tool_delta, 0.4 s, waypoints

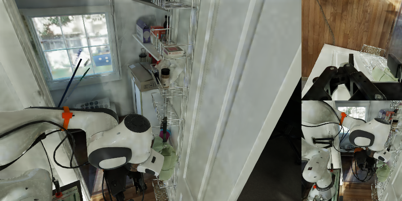R -60 648 380, -7 99 9, -46 -11 88, 59. Camera 898, 0 56 83, 100 0 0

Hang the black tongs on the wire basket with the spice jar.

R406601456490444529490
